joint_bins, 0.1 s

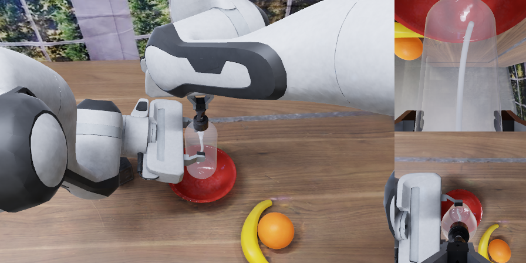R joints 11 17 15 -104 -5 120 74, 566 16 283, -1 -1 -100, 0 -100 1, 0. L joints 10 35 -16 -114 -82 107 11, 564 19 166, -1 -99 -17, 100 -1 0, 66. Camera 2 52 869, 64 -3 -76, -5 -100 0

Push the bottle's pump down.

128 129 128 127 128 129 128 0 128 128 128 128 128 128 128 84
